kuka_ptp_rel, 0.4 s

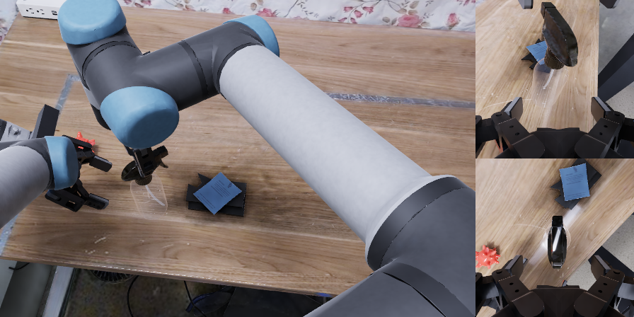R joints -144 -69 84 -105 -90 88, 434 226 211, 0 0 -100, -79 -62 0, 85. L joints -167 -79 125 -123 -139 90, 415 293 121, 3 -76 -64, -95 -22 21, 85. Camera 13 8 877, 54 5 -84, 10 -99 0

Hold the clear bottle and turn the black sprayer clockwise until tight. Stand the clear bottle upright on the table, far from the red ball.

R: GRIP(85.0)
L: PTP_REL {A1 1.49, A2 6.25, A3 1.62, A4 -5.82, A5 -8.41, A6 12.34}
